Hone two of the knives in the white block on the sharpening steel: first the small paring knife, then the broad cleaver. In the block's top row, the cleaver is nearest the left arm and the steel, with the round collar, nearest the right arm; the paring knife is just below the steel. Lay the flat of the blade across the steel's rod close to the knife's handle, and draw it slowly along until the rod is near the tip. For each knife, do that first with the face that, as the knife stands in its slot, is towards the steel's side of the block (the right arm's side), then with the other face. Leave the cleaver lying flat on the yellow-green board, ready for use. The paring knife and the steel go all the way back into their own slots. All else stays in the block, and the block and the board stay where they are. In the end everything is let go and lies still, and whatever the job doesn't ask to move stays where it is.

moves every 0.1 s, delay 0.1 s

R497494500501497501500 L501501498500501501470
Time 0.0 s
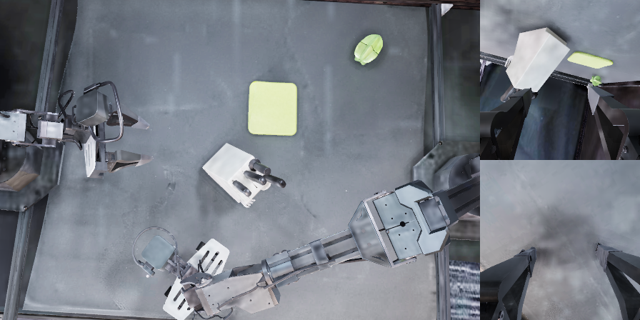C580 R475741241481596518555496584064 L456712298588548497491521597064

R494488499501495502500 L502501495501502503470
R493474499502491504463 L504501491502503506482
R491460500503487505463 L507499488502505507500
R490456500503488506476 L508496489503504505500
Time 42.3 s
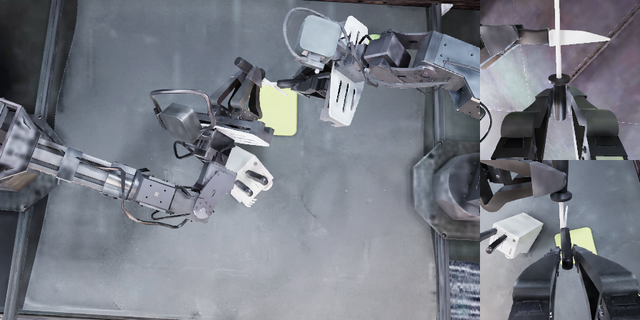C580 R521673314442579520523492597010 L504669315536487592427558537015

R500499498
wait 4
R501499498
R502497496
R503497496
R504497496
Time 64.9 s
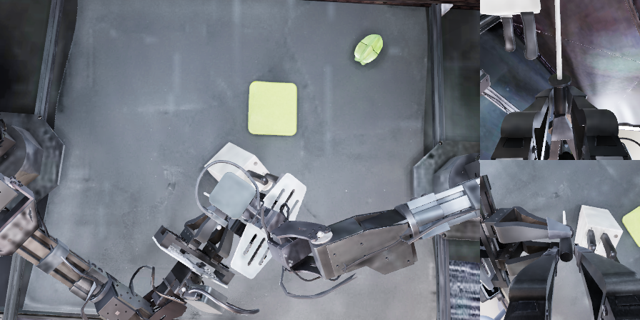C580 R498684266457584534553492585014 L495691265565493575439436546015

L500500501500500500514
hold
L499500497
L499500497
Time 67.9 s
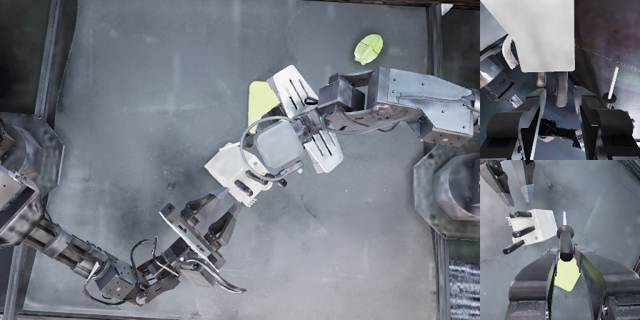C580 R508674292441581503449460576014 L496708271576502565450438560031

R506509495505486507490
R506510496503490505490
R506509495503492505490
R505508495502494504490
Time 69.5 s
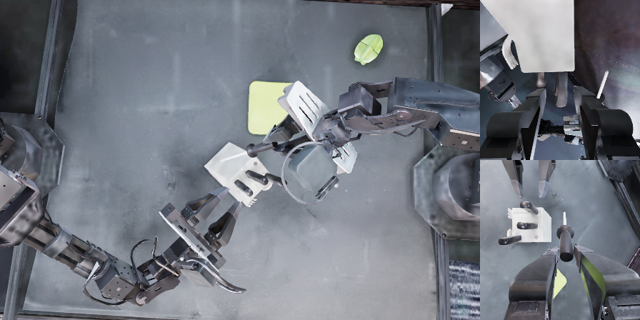C580 R511678289432573497438445556014 L496708272576502565450438560031

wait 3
L506497503500500499500
L511493506
L512492506499501498500
L512495507
L511496506500500499500
L510497506
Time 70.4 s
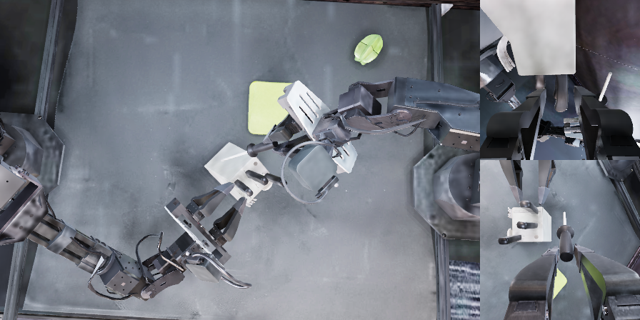C580 R511678289432573497438445556014 L498708274576502565451438561031

L510498506
L508500504
L507499504
L507498505
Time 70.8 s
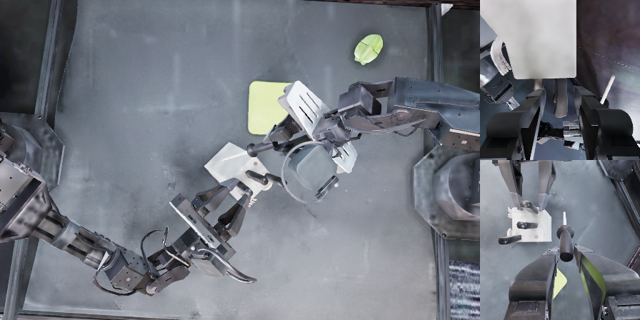C580 R511678289432573497438445556014 L500708276576502565450438560031

L507497505
L505497504
L504498501
L504497500
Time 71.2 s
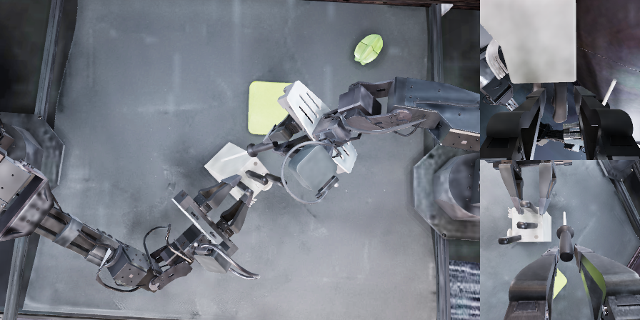C580 R511678289432573497438445556014 L501708277576502565450438560031

L504497500
L503498500
L503497500
L502499500
hold
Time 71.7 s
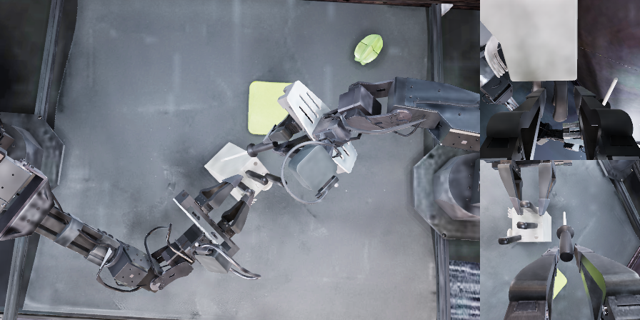C580 R511678289432573497438445556014 L502707277576502565450438561031

hold
hold
hold
L500500499500500501469
L500500500500500501469
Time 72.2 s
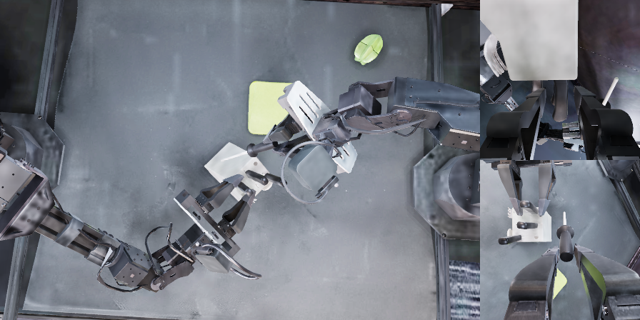C580 R511678289432573497438445556014 L502707277576502565450438561024

L500500500500500500483
L499500500500500500486
L500500500500500500486
L500501500500500501486
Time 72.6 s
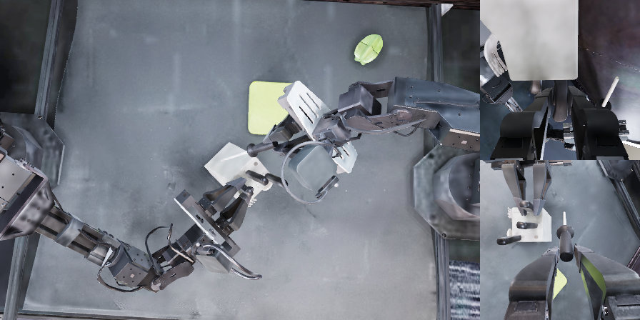C580 R511678289432573497438445556014 L502707277576502565450438561015

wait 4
R500500501500501500490 L502494495500501500490
R501500502500503500490 L504488491
R502501504499507499490 L507480489
R504501504498510499490 L509473487
R505502505497514500490 L510470485498501497490
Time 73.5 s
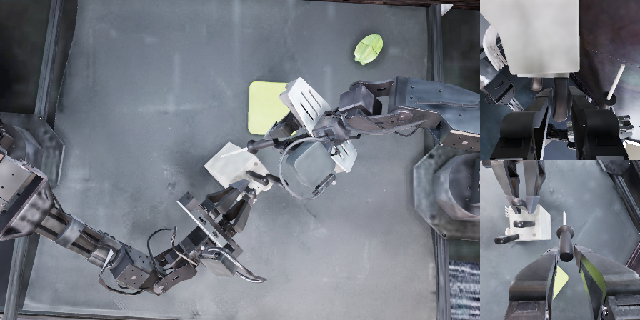C580 R512678291432574500442446561014 L504705275576503565452436560015

R506503505496518500490 L510469485498501497490
R505501506496519501490 L511468485499501497490
R505500507496519502490 L511468485499501497490
R504498507496519504490 L510468485498502497490
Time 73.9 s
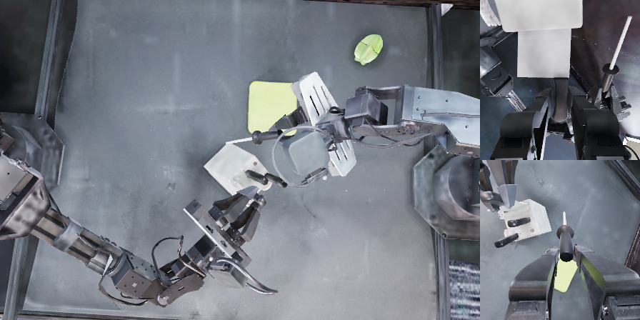C580 R513679294433574510456451575014 L507699272576503565452436560015

R504497506496519505490 L510468485498502497490
R503494505495518507490 L512463485499501497490
R502493505495518508490 L515459484499500497490
R501492504496515509490 L504455492496499493490
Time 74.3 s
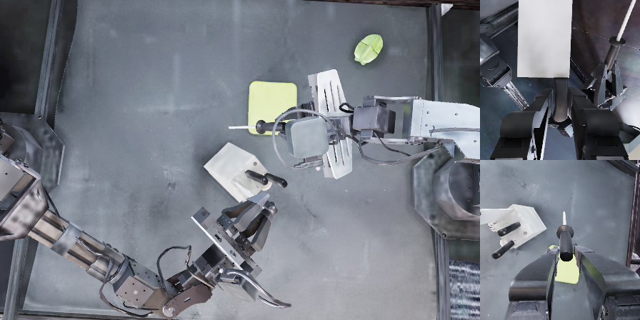C580 R515677298433570523485456589014 L512689267576503565452436560015

R500493502496512509490 L492456501494498491490
R500494501497510508490 L486458507493497490490
R500493500497509507490 L480459513492496489490
R499493498496508508490 L475464518491495487490
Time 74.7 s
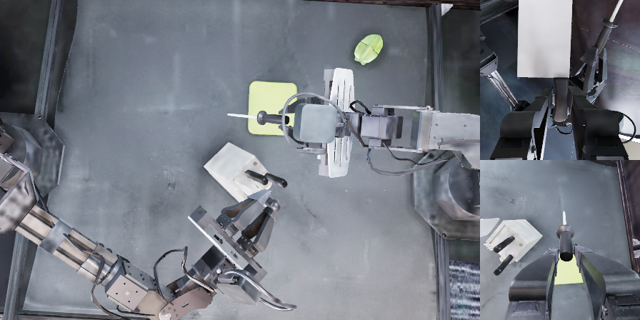C580 R516674300430565531506462592014 L511677268574502567445443561015

R499492498496508508490 L471468522491495487490
R499495498498504505490 L480479515495497491490
R499494497498504506490 L480481516495497491490
R499493498496506508490 L476480520493496490490
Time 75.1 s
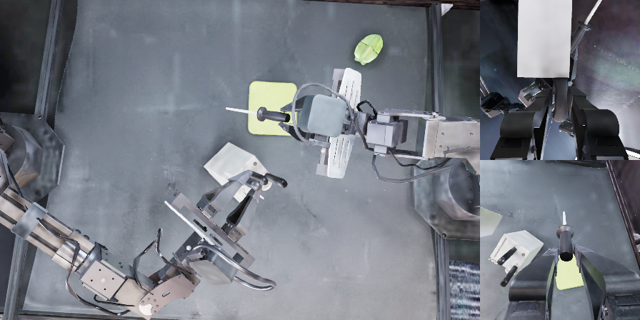C580 R516672300428560535519469593014 L504669274571500571436456563015

R498491497495507510490 L473476524492495488490
R498490496495506510490 L473476527492494487490
R498490494494506511490 L473478528492494487490
R498491494495504510490 L476480525493495488490
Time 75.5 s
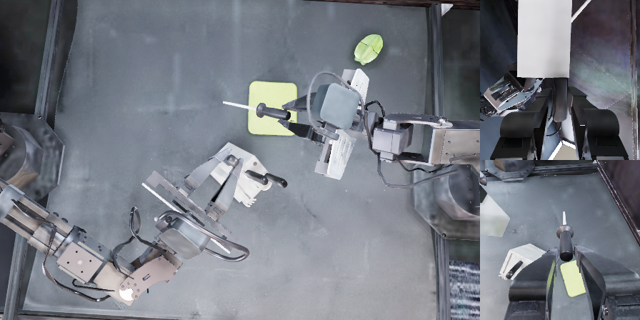C580 R516668300425554537532481593014 L496662281566498575428472563015

R498492494496503509490 L476481526493494488490
R499492494495503509490 L475481527493494486490
R499494494497502507490 L480485522494495489490
R499497495499500504490 L481484524494494488490
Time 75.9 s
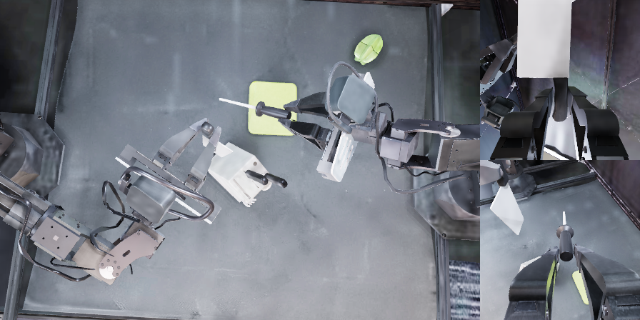C580 R517665299421548538540492591014 L489656289561497579421488561015

R499499496 L479483527493493486490
R499500496501499501490 L484487521495495489490
R498501496501500501490 L484486522495495488490
R498500496501499501490 L486486522494495487490
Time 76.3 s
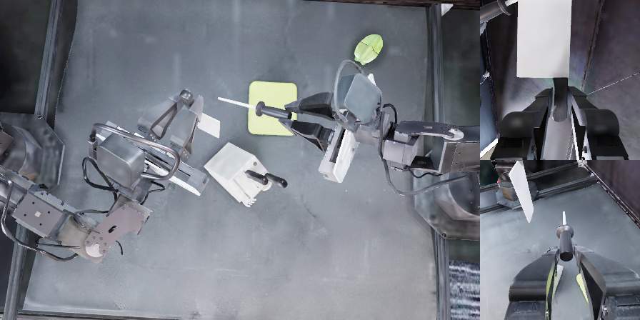C580 R517664299420545539542497591014 L483649298554496584416508554015

R499501496 L488489519496495490490
R499502497 L490490518496495491490
R499502497 L493492515496496490490
R499502497 L493491515497496490490
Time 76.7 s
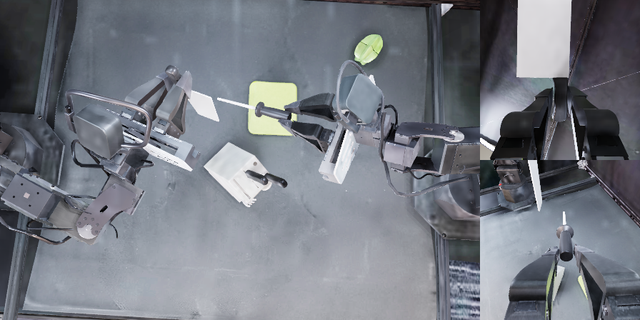C580 R517663299419545538542497591014 L480645304549496587416523548015

R499502497 L495491512498496492490
R499501498 L499497507499498495490
L502502503499499497490
L504505501500499498490
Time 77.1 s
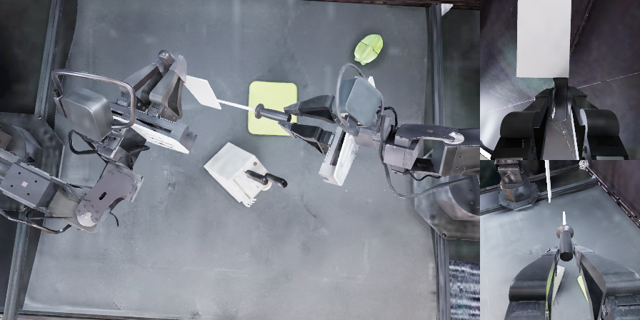C580 R517663298419544538541496591014 L478644308545496589416532544015

R499502500 L505507501500499498490
L506509500
L506509500
L505508500
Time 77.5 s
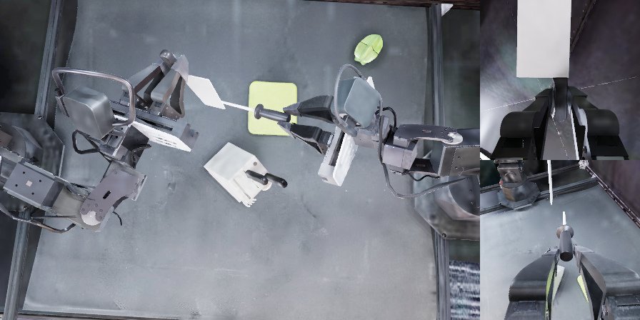C580 R516664298419545538541496591014 L479645309544496590417536543015

L505507499
L504506499
L503505499
L503505500
